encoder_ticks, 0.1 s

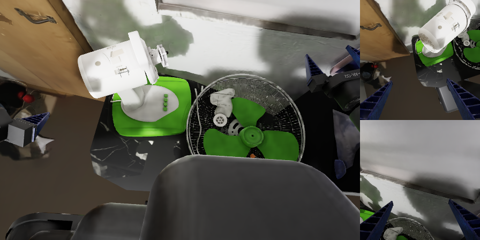R joints 3 -38 -29 -137 -60 57 -94, 440 -310 413, 92 28 -27, 28 -96 -1, 103. L joints 38 86 100 -136 120 96 65, 242 319 520, 53 -13 -84, -29 -96 -3, 103. Camera 131 26 930, 24 1 -97, 6 -100 0
2084,1619,1713,492,1363,2698,979,103,2483,3027,3187,501,3411,3139,2785,103

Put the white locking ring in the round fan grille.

2071,1625,1720,509,1347,2703,988,103,2483,3027,3187,501,3411,3139,2785,103
